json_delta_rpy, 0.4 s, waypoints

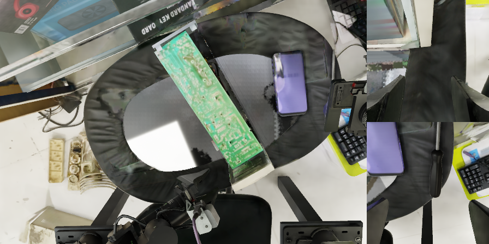R 368 -305 137, 33 0 -94, 2 -100 1, 86. L 184 -23 46, 40 -83 -39, -90 -43 -2, 50. Camera 467 -13 784, -18 7 -98, -5 -100 -6

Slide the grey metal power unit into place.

{"right": {"grip": 1.00}, "left": {"position": {"x": 2.0, "y": -3.7, "z": 0.5}, "rotation": {"roll": -0.1, "pitch": 0.4, "yaw": 0.8}, "grip": 0.58}}
